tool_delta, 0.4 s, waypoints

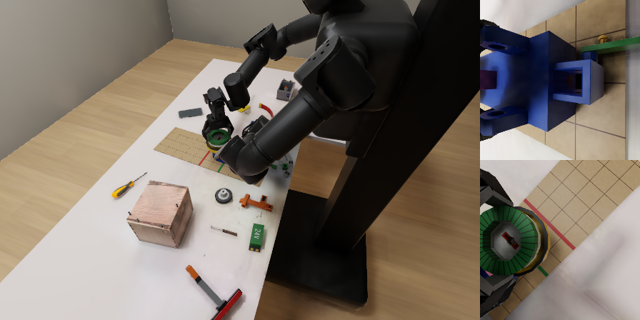R -94 738 828, 0 100 -1, 93 0 36, 96. L -10 812 789, -46 87 21, -42 0 -91, 80. Camera 851, 0 73 68, 100 0 0

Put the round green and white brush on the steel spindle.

R500500508500500500459 L499500500499501499459
